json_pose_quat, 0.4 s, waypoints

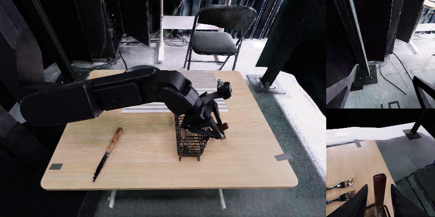R -35 -808 170, -24 -77 -59, -97 23 11, 36. L 554 223 186, 94 -1 -35, -1 -100 2, 99. Base. Camera -304 -689 534, 67 7 -74, 12 -99 2
{"right": {"position": [-0.035, -0.808, 0.170], "rotation": [0.384, 0.572, -0.682, 0.245], "gripper": 0.036}, "left": {"position": [0.554, 0.223, 0.186], "rotation": [0.012, 0.821, 0.004, 0.571], "gripper": 0.099}, "base": [0.000, 0.000, 0.000]}

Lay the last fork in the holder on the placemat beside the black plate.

{"right": {"position": [-0.034, -0.809, 0.169], "rotation": [0.379, 0.573, -0.683, 0.249], "gripper": 0.000}, "base": [0.000, 0.000, 0.001]}
